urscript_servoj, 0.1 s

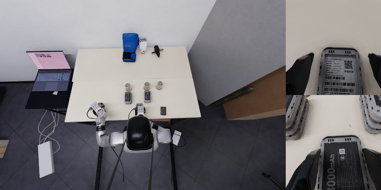R joints -14 -9 55 -21 42 25 -70, 253 2 26, 84 5 -53, 0 -100 -9, 57. L joints -2 41 14 -7 -66 37 43, 282 375 39, 64 50 -58, 62 -79 0, 73. Camera 0 -15 1006, 35 -2 -94, -6 -100 0
servoj([-0.2499, -0.1496, 0.9575, -0.3584, 0.7289, 0.4350, -1.2235]) # right
rq_move(76) # right
servoj([-0.0404, 0.7207, 0.2513, -0.1288, -1.1537, 0.6393, 0.7497]) # left
rq_move(28) # left

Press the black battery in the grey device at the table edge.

servoj([-0.2473, -0.1486, 0.9581, -0.3622, 0.7252, 0.4378, -1.2247]) # right
rq_move(57) # right
